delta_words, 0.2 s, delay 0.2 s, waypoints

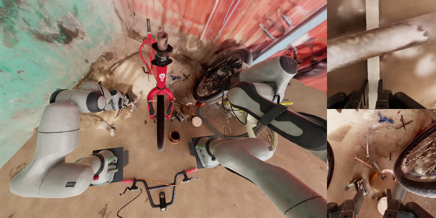R 375 540 331, -9 95 31, 93 -3 35, 41. L -400 1093 393, 0 100 1, 47 1 -88, 18. Camera 1106, 6 95 31, 100 -6 0

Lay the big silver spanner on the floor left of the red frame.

R left 8 down 46 away 16 tipnear 3 ccw 5 tipright 2 open 1 L left 50 up 5 near 20 tipnear 1 close 18
